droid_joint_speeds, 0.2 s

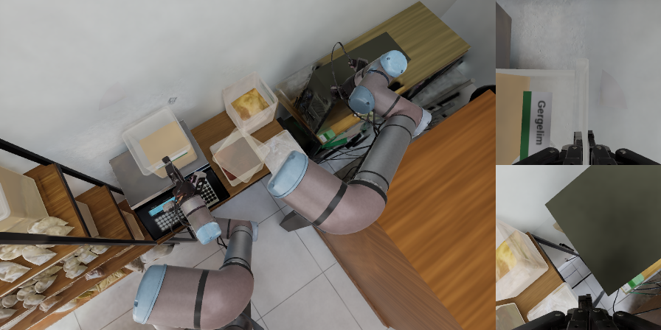R joints 0 -108 122 -105 -72 -210, 215 -659 343, 31 -1 -95, -82 -51 -26, 1. L joints 31 -59 124 -244 -51 89, 563 -52 389, 93 -36 -2, 3 2 100, 8. Camera 161 5 1268, 17 -23 -96, -80 -60 0

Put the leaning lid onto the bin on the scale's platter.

[0.00, 0.00, 0.00, 0.00, 0.00, 0.00, 1.00, 0.00, 0.00, -0.01, 0.03, 0.00, 0.01, 0.99]
